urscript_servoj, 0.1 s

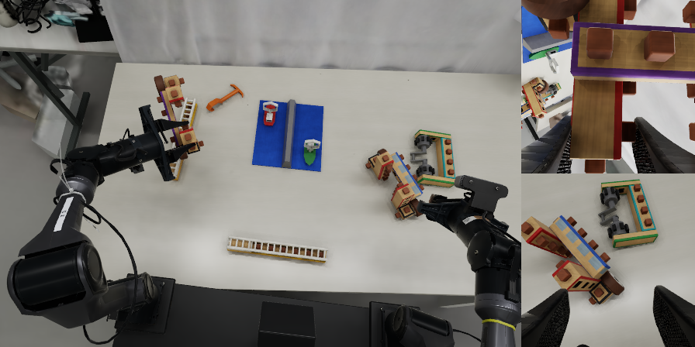R joints -14 53 -38 4 40 -6, 248 -351 230, 63 -11 -77, -17 -99 0, 62. L joints 21 82 -42 -81 59 -25, 340 234 241, 63 -67 -41, 75 37 55, 43. Camera -38 35 950, 39 3 -92, 11 -99 2
servoj([-0.2377, 0.9284, -0.6548, 0.0707, 0.6984, -0.1106]) # right
rq_move(98) # right
servoj([0.3742, 1.4362, -0.7325, -1.4161, 1.0339, -0.4344]) # left
rq_move(146) # left

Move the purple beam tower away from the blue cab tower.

rq_move(94) # right
servoj([0.4482, 1.4174, -0.6932, -1.4148, 1.0291, -0.6110]) # left
rq_move(255) # left
